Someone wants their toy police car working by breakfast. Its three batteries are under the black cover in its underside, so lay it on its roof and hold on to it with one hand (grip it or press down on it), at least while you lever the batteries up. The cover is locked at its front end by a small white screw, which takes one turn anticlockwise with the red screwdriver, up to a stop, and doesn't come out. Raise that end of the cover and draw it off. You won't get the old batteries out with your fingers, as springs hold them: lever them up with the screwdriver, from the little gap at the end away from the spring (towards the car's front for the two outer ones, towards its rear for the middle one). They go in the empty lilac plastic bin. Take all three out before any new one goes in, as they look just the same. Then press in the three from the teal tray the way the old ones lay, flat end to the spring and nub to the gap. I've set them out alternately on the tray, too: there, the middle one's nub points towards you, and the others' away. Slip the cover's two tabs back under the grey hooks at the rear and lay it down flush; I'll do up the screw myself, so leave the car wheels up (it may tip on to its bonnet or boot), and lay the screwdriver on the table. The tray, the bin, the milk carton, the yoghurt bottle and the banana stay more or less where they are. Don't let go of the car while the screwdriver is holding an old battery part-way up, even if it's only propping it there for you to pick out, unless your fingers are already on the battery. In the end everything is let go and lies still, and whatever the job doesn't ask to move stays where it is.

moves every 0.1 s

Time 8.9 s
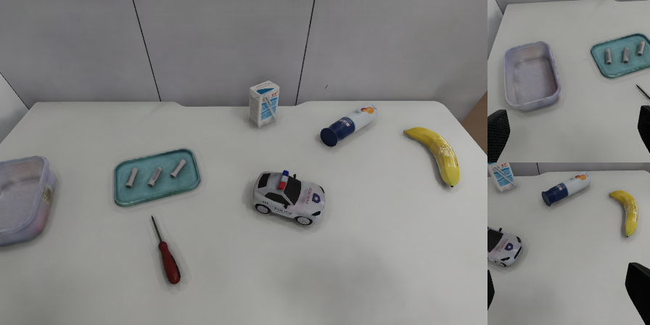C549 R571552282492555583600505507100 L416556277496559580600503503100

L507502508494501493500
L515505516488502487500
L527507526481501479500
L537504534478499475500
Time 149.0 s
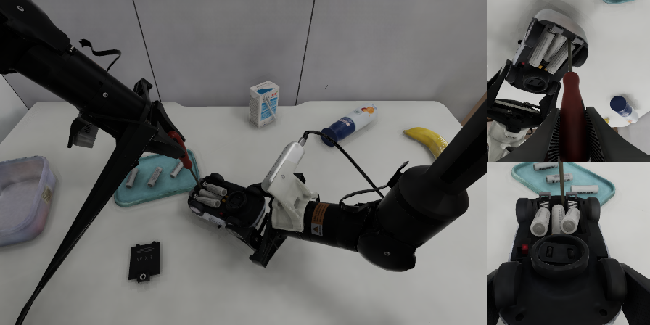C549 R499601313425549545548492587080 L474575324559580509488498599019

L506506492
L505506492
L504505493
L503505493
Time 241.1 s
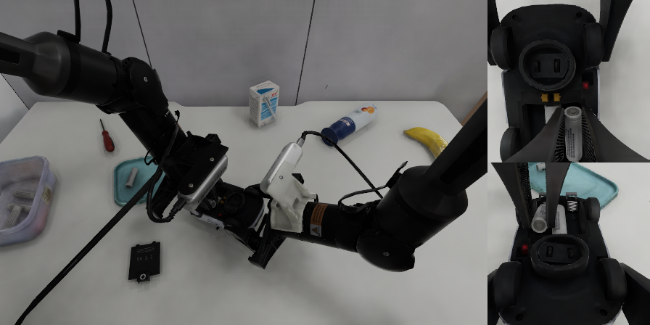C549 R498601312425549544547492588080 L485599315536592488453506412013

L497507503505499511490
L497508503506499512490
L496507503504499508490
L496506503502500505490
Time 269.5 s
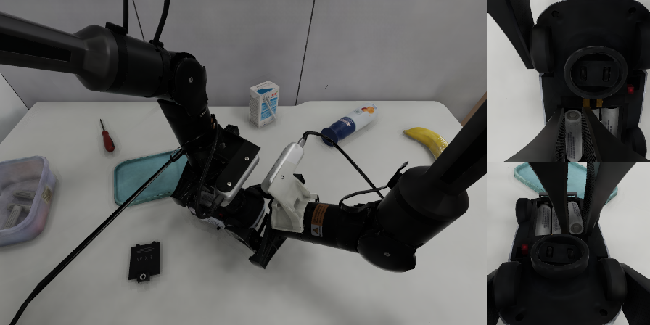C549 R499601312425549545547492588080 L490600321521598498453508412013

L502502499
L502502498
L502502498
L502502499
L501502499
L501502499
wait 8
L501502500499500500514
L501502500499500500507
hold
L500502497
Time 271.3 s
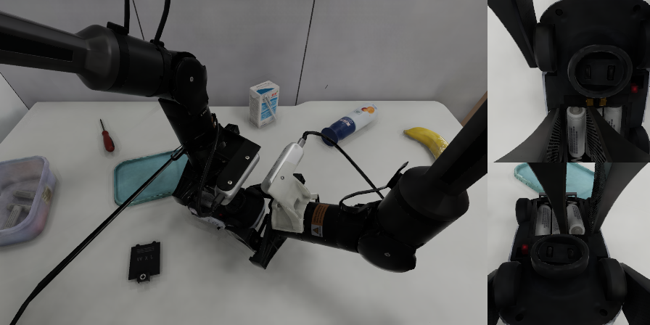C549 R499601312425549545547491588080 L490600322521598498453508412020

L500502497
L501501498
L501501498
L500497497
L499493497
L495489498
L492486499
L493487499
L495487498
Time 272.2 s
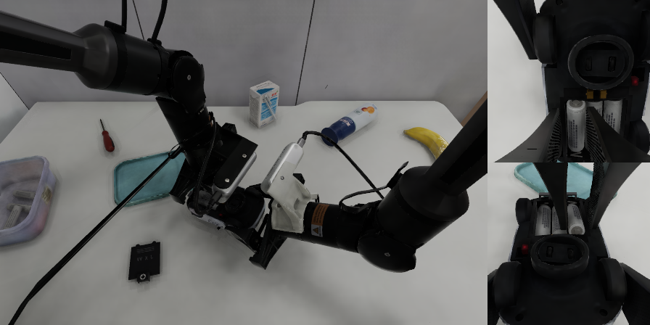C549 R499601312425549545547491588080 L489600323520598498454507412020

L498487496
L498487496
L498487496
L498487496
L499489496
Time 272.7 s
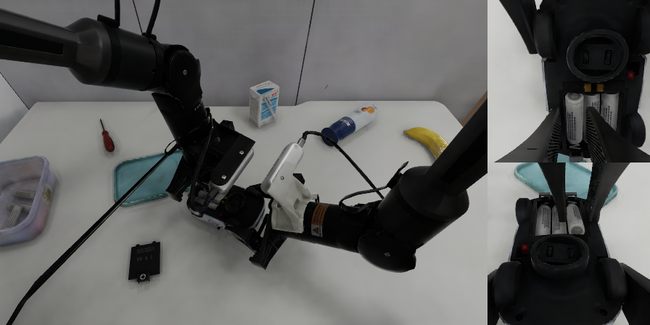C549 R499601312425549545547491588080 L488598323520598498454507412020

L501493497
L502497498
L502499498
L502499499
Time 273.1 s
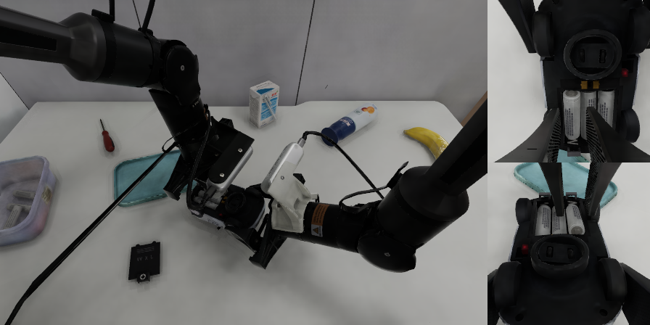C549 R499601312425549545547491588080 L488597322520598497453507412020

L502499499
L502500499
L502500499
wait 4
L500500500501500500488
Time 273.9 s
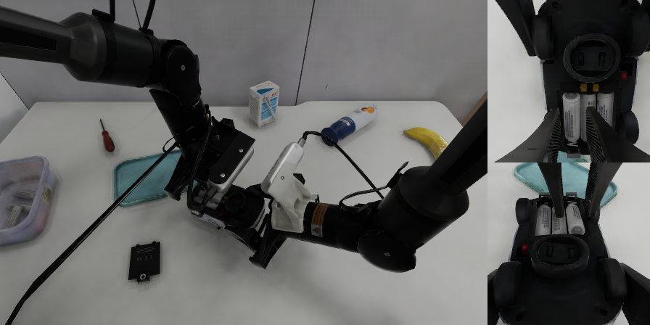C549 R499601312425549545547492588080 L488596322520598497453507412016

L500500501501500501488
L500500501501500501495
hold
hold
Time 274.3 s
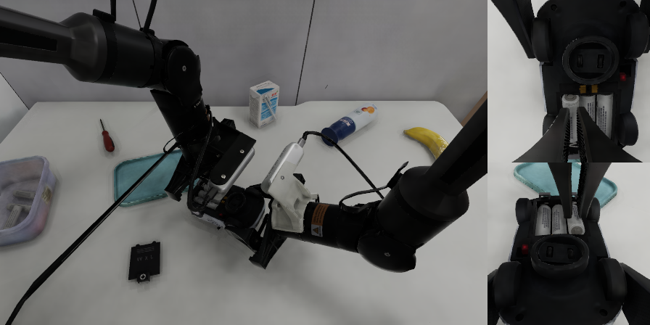C549 R499601312425549545547492588080 L488596322520598498453508412005

hold
L501504501
L502509501
L502511500
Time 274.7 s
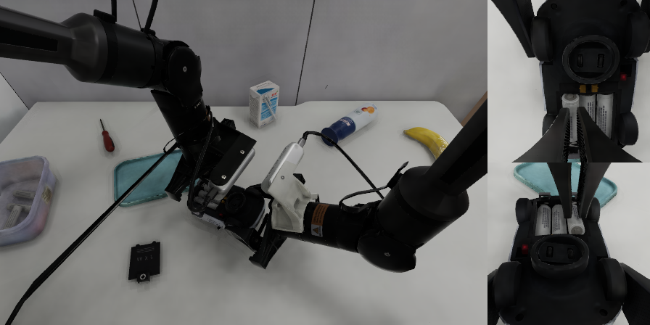C549 R499601312425549545547492588080 L488597322520598498453508412005

L500514499
L499515498
L499515497
L499514497
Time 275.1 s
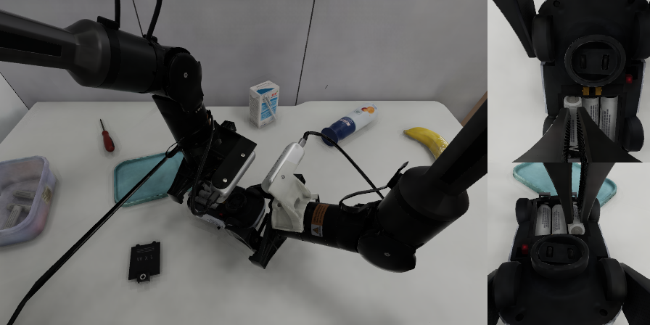C549 R499601312425549545548493588080 L489598322520598499453509412005

L498513496
L496514497
L493515498
L490516500
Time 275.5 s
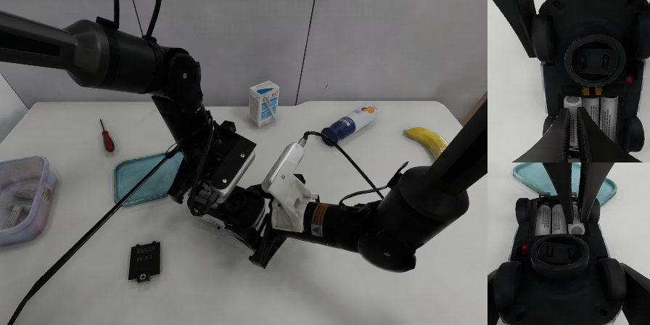C549 R499601312425549545548493588080 L489598322521598500453510412005

L488516501
L487517501
L485518502498499503500
L490519501498499503500
